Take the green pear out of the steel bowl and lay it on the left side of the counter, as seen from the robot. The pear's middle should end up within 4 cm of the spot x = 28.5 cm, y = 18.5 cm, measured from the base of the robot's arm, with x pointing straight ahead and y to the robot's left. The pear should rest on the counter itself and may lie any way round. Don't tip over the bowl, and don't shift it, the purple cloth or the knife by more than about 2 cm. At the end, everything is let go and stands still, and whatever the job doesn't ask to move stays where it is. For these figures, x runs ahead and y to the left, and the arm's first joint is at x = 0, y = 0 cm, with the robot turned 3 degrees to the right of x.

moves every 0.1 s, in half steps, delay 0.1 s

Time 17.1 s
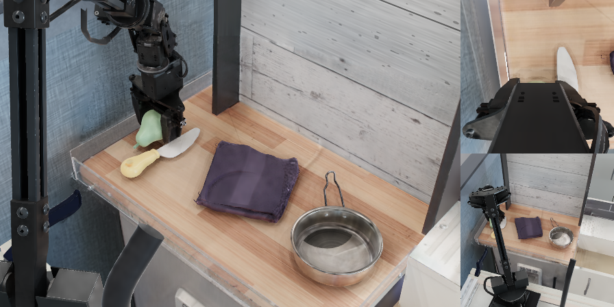C541 R478642422500600501430499571044

R500502500500502500508
hold
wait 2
R500470500
R500440500
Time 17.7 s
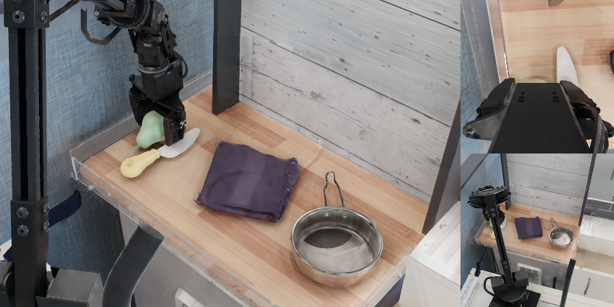C541 R478642422500600501430499572051

R508410498
R517390499
R539414495
R554450488
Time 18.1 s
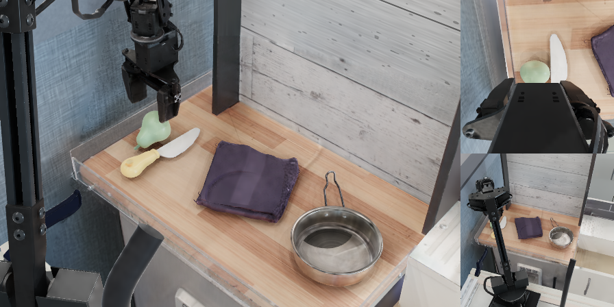C541 R477629420498600498429500571051

R558472482
R550478483
R540484486
R534488488
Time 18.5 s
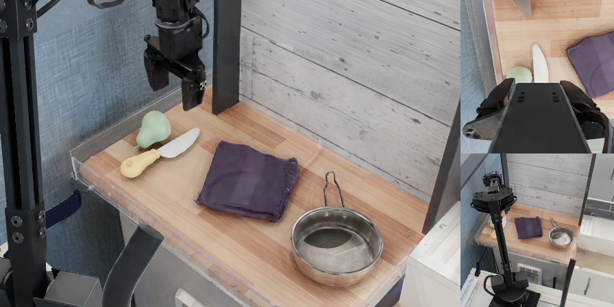C541 R485625418499600499429500571051

R531490490
R524492491
R523490492
R523490492
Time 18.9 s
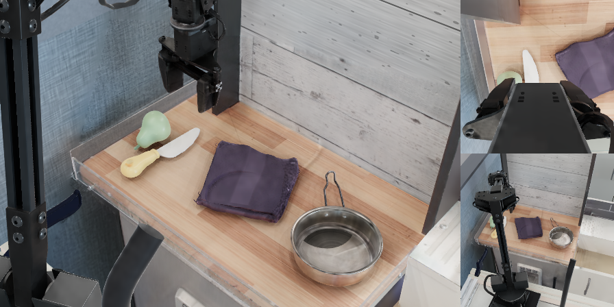C541 R490625416499600499430500571051

R521492492
R521492492
R514492493
R510492498
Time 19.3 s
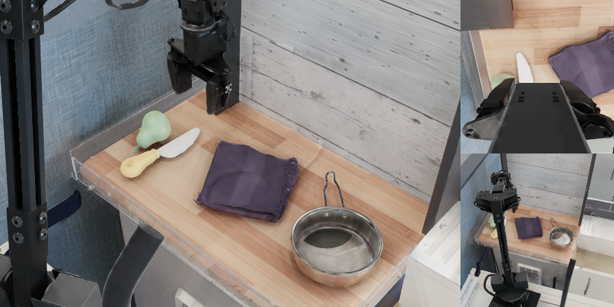C541 R492625415499600499430500571051

R505492497
R505492497
R505492497
R506492499
R505494497
R504496498
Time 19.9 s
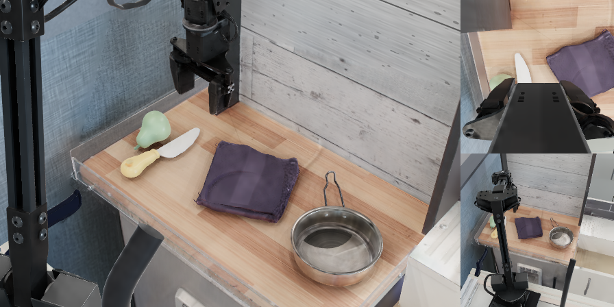C541 R493624415499600499430500571051

R503496501
hold
hold
hold
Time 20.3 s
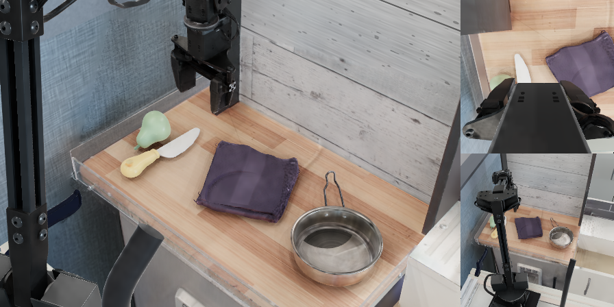C541 R493624415499600500430499571051

hold
hold
hold
hold
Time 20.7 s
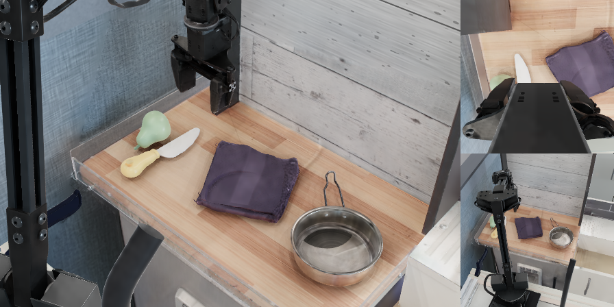C541 R493624415499600500430499571051

hold
hold
hold
hold
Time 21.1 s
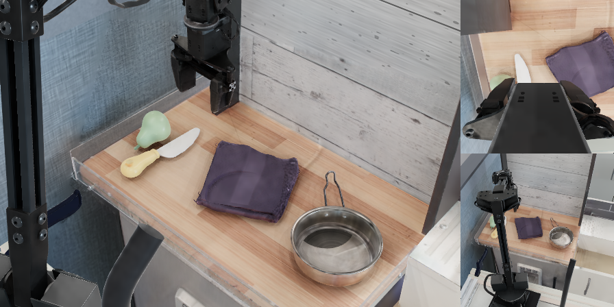C541 R493623415499600500430499571051

hold
hold
hold
